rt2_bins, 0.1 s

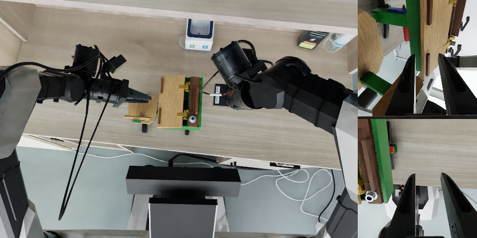R 355 -128 226, 28 3 -96, -4 -100 -4, 27. L 363 94 172, -3 -90 -43, -3 -43 90, 23. Camera 152 -2 830, 23 0 -97, 2 -100 0

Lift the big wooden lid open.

0 128 128 128 128 128 128 189 128 128 128 128 128 128 199
